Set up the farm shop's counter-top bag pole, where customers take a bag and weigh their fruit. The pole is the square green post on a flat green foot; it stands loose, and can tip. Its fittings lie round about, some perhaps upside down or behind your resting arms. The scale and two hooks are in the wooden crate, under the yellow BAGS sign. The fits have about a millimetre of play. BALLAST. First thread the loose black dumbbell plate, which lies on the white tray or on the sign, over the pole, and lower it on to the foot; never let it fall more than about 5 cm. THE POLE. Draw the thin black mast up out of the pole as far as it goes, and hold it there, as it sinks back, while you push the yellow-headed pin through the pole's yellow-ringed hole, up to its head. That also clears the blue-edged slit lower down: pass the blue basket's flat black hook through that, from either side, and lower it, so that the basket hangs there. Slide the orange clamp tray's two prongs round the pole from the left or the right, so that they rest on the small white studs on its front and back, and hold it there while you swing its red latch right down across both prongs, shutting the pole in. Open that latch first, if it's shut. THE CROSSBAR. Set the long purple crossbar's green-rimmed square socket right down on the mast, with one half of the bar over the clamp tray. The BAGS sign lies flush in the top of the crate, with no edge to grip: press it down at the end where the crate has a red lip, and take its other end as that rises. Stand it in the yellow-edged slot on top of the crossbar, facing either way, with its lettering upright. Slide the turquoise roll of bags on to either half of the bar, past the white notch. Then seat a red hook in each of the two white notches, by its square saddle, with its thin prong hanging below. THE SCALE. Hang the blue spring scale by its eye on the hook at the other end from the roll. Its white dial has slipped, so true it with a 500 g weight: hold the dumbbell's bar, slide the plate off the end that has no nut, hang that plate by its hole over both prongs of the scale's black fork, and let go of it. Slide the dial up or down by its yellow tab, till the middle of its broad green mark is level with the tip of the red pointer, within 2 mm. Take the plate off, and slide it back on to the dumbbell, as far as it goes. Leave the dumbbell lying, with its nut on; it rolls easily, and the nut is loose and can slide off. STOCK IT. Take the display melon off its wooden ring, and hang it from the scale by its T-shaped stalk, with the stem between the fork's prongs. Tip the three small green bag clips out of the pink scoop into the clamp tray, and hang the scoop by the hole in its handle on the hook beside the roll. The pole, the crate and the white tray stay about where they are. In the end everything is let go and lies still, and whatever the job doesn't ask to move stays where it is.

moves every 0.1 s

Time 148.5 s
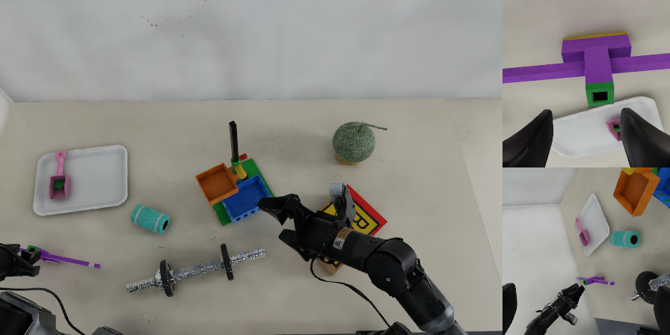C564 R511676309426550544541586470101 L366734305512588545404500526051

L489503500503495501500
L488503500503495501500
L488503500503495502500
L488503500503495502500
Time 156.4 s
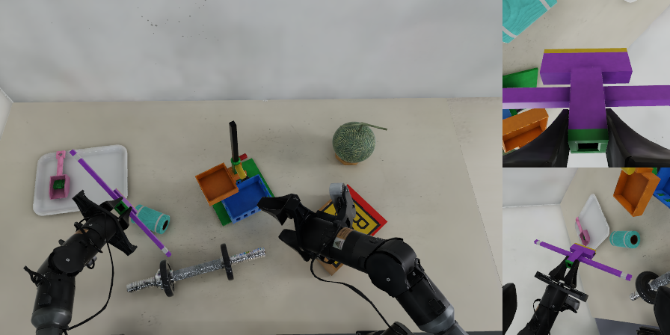C564 R511676309426550544541586470101 L430709328518563576437448558024

L523489504509504501490
L523487503510503500490
L527485502512505500490
L533482501514506500490
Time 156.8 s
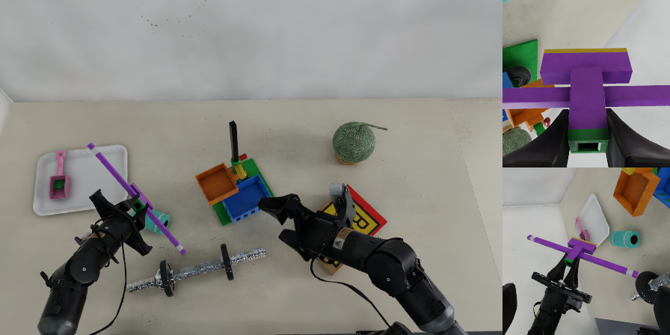C564 R511676309426550544541586470101 L440704328524554580442442557024

L535480500514506499490
L536479500515506498490
L533480499515506498490
L533479497515507498490
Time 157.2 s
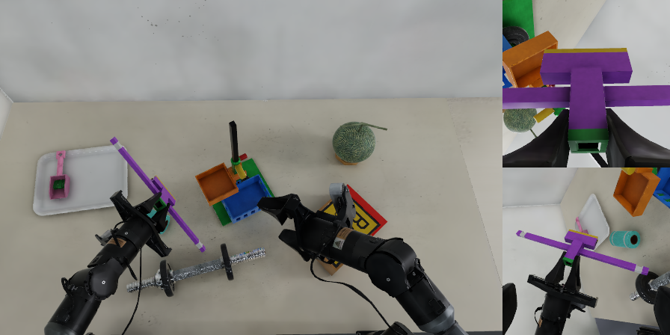C564 R511676309426550544541586470101 L453699327534542584446436554024

L534478496516507498490
L530480496514506498490
L530480494515507497490
L532480491516507498490
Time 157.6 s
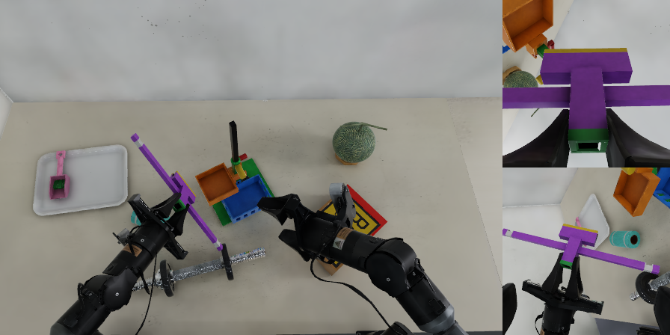C564 R511676309426550544541586470101 L465693324544529585449430550024

L529483492514507498490
L529483490515508499490
L531485488515508499490
L529487489514507499490
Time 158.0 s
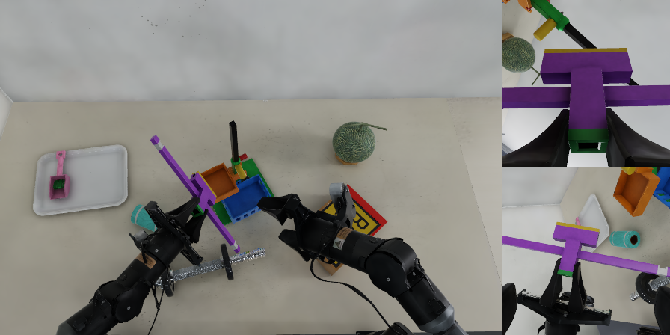C564 R511676309426550544541586470101 L476687320554515583452425545024

L529487487515508500490
L531486483516509500490
L527488484514508500490
L527488482515508499490
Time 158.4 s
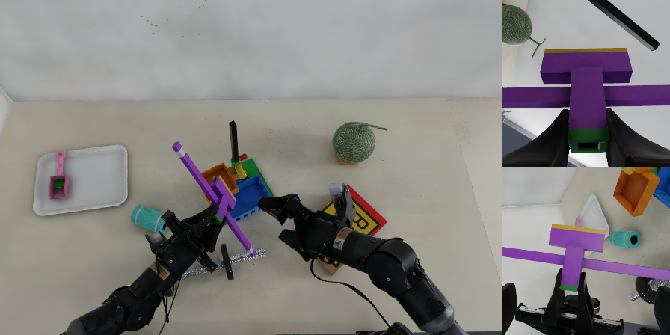C564 R511676309426550544541586470101 L485683315562504578456419540024

L526489480514509499490
L525489480514509499490
L517492487510506499490
L514493488509504499490
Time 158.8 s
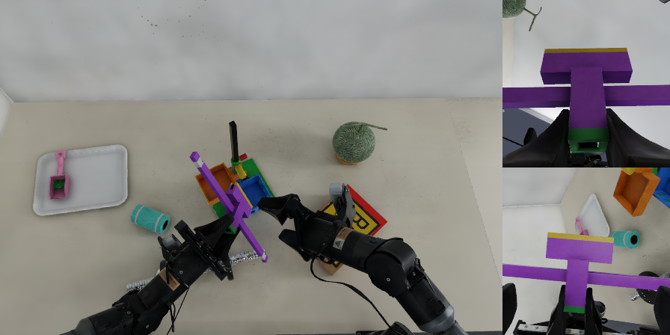C564 R511676309426550544541586470101 L492681309569496572459416535024

L513494488508504498490
L512495488508504499490
L510496490508503499490
L509496491507503499490
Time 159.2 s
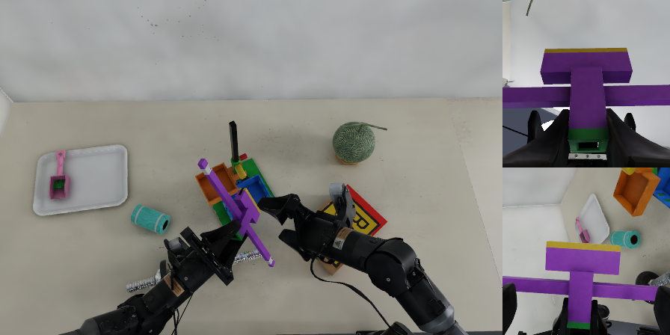C564 R511676309426550544541586470101 L496680306573492568460415533024

L509496492507503499490
L508496492506503499490
L508497492506503499490
L508497492506502499490
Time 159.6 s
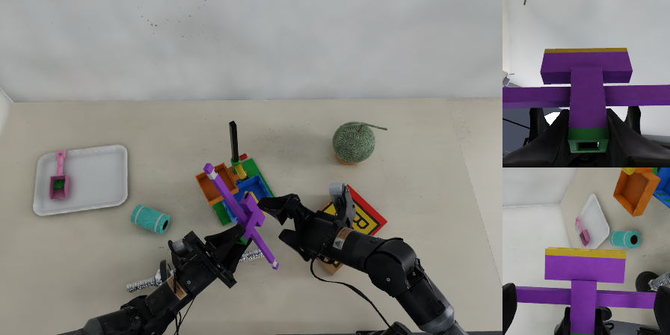C564 R511676309426550544541586470101 L498679304575489565460414531024

L506498494505501499490
L504498496505501500490
L501499499504500500490
L501499499504499500490
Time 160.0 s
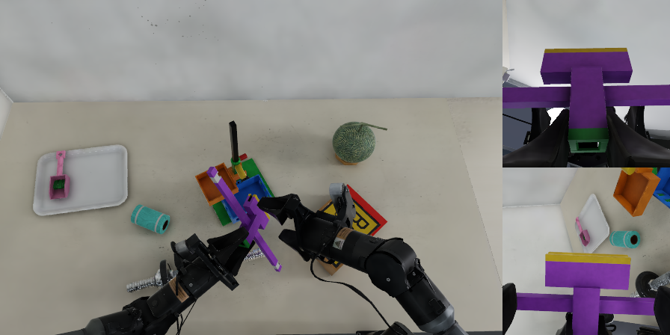C564 R511676309426550544541586470101 L499678302576488564460413530024

L501499500503499500490
L501499500503499500490
hold
hold
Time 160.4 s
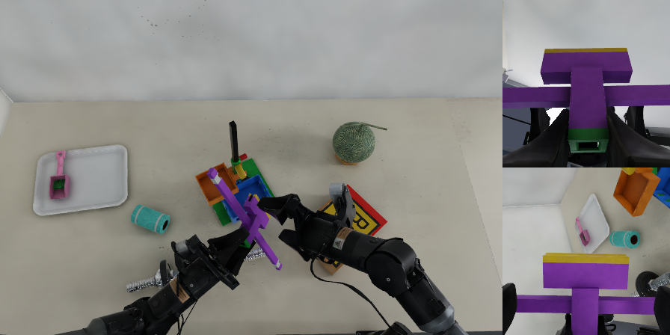C564 R511676309426550544541586470101 L499678302576486564460413528024

hold
hold
hold
R493505505
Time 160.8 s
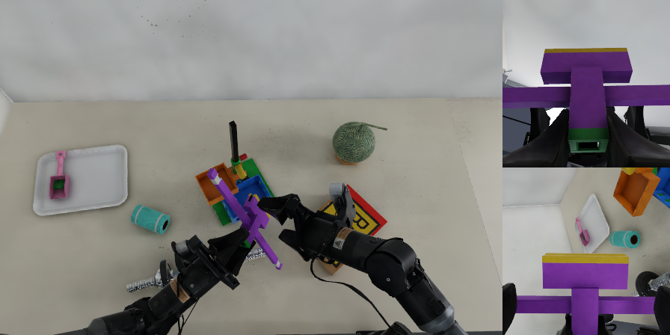C564 R510676309426550545541586470101 L500678302575486564460412528024

R486509510
R481514514
R479517516
R484513513
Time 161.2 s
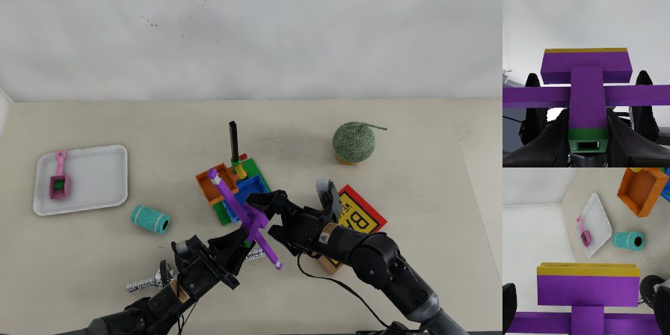C564 R505679313426550544540587471101 L499678302575486564460413528024

R489509510
R493506507
R494506506500501501500
R496504504
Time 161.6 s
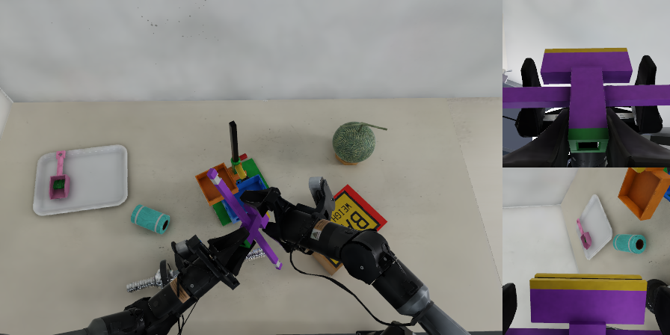C564 R503681314426550545540587471101 L499678302575486564460413528024

R497503503
R498503502
R498503501
R498504501499500500460
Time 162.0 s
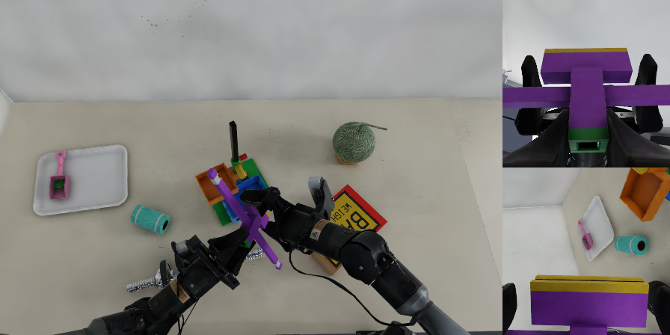C564 R502681315426549545540587471094 L499678302575486564460413528024

R498504502499500500460
R499503501499500500460
R499501501499500500460
R499500501499500500460
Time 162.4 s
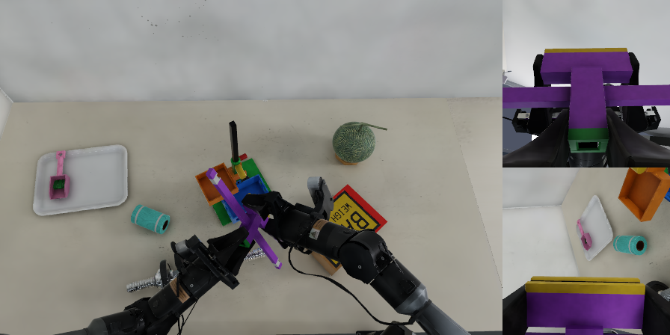C564 R502682315426549545540587471076 L499678303575486565460413527024

R499500500499500500460
L500500500500501500529
L501499499501501500529
L501500500500500500522
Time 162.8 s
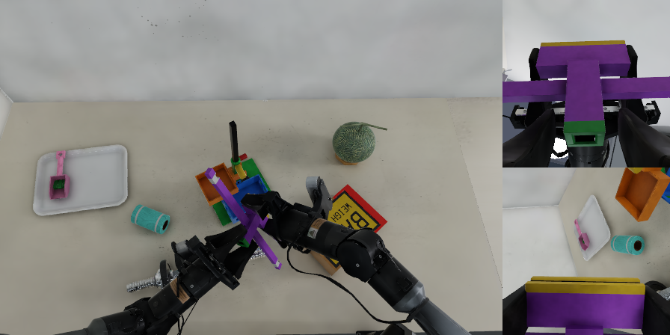C564 R502683315426551545541586470076 L500678302576486564460412527049

R501496499
R501495499
R501495499
R500495499
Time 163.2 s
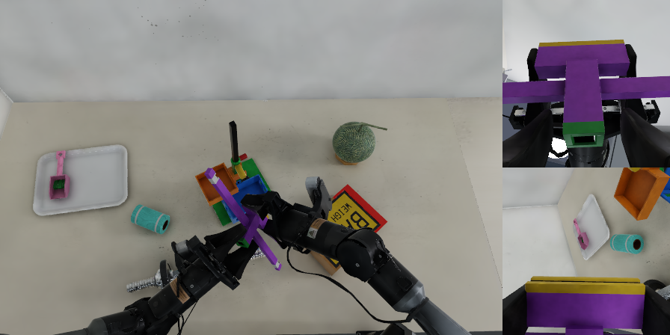C564 R502683315426551544541586469076 L500678302576486564460412527050

R501496500 L492501496
R501497500 L487503491
R501498500 L483504488
L486503491
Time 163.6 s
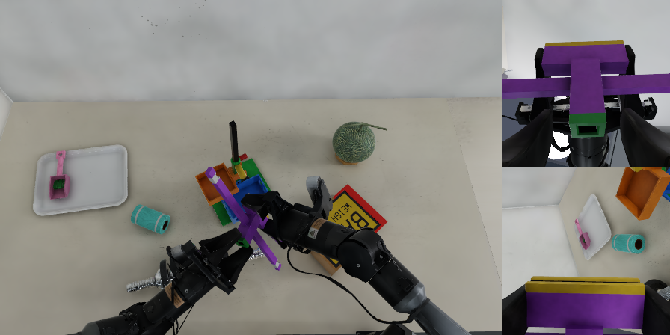C564 R502682315426550544540586469076 L497679300575486564460413527050

L488503492
L489502492
L489503492
L489503493
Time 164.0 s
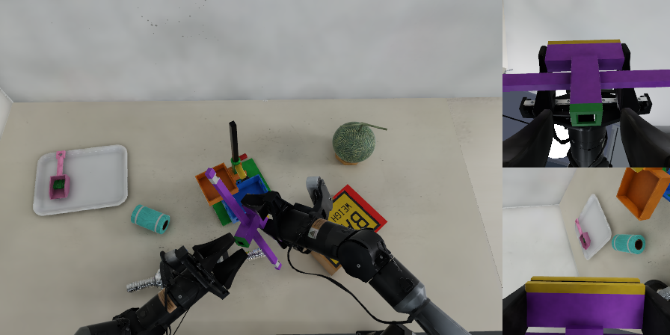C564 R502682315426550544540586470076 L494679298575486564460413527050

L489503493
L489503494
L490502494
L492501496
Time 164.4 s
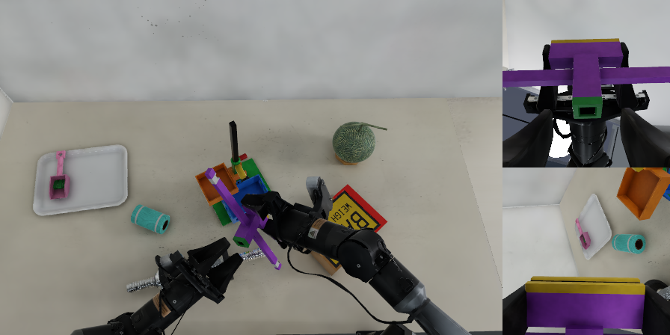C564 R502682315426550544540586470076 L492679296575486564460413528050

L494501498
L496501499
L497502498
L497502498
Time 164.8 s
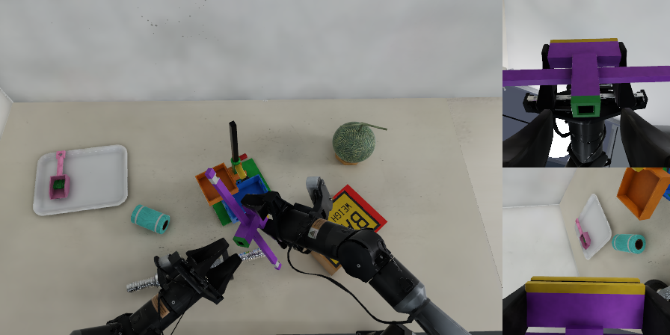C564 R502682315426550544540586470076 L492679295575486564460413527050

L497502499
L497501499
L498500500
hold
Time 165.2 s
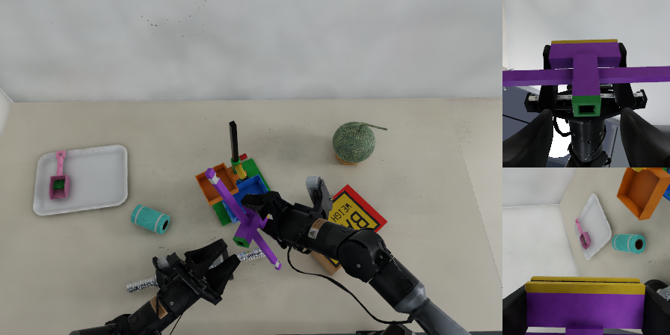C564 R502682315426550544540586470076 L491680295575486564460413527050

hold
hold
R496494507507499499490 L488506507499498499500
R493488514513498498490 L477512514499495499500
R492486516514498498490 L477513513499495499500
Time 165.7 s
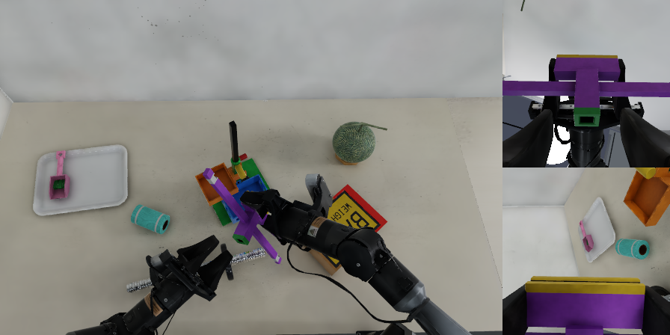C564 R501680317426547547541588477076 L486682298572486568458413526050

R491485519516498497490 L484516519497494499500
R490485519517498497490 L489517528495492500500
R490487518516498497490 L492515528495492500500
R491486519517498497490 L496516532496491501500
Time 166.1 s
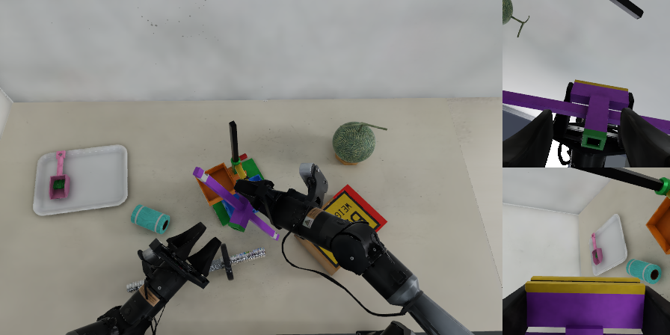C564 R498675322425541553544589494076 L480686306565487575454415526050

R490485519517498496490 L498516536498490502500
R491486517516499496490 L499512534499491502500
R492486518516500496490 L502506536501491502500
R492485519517500496490 L505506540503491503500
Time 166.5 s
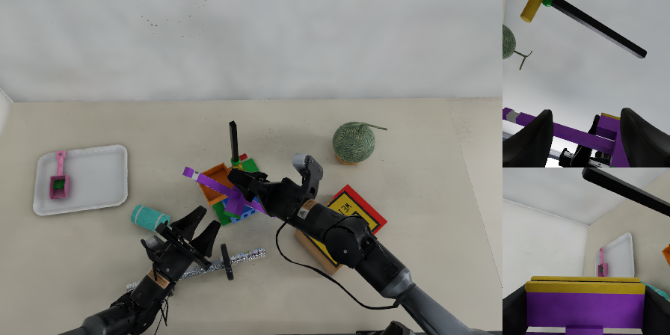C564 R496671328425533558547588510076 L479692318556492582455413522050

R492487517516500496490 L505503536504492502500
R492484519518501495490 L504501522503496501500
R491481521520501494490 L503499510
R491478523523502493490 L503499505
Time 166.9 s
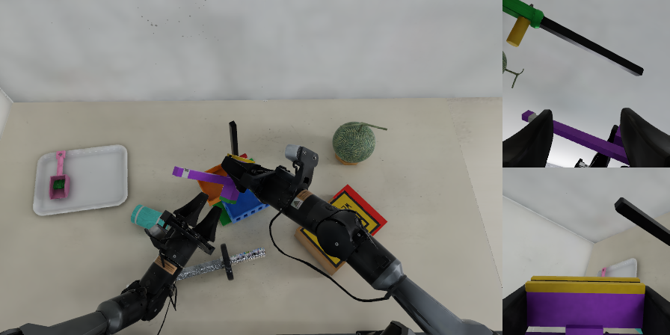C564 R493666334427525563551581527076 L479693324552491585456412517050

R492477523525502492490 L504499503
R493478522524503491490 L504500503
R493478522524504491490 L504500503
R494478522523505491490 L502500502
